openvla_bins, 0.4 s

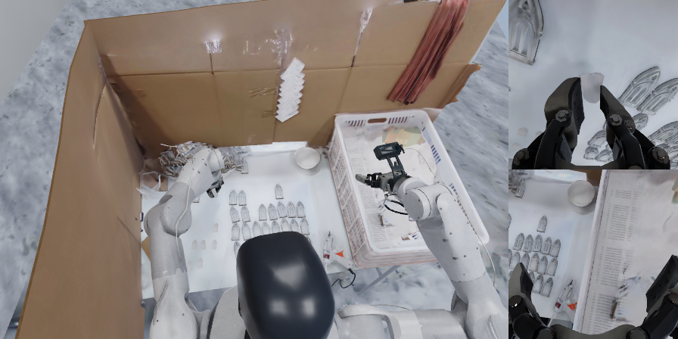R 389 7 989, -21 -31 93, 97 -21 15, 126. L -175 97 1335, -3 51 86, 89 -37 25, 16. Camera 1214, -1 -56 -83

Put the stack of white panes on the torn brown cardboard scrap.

128 128 128 128 128 128 255 96 145 118 133 126 174 0
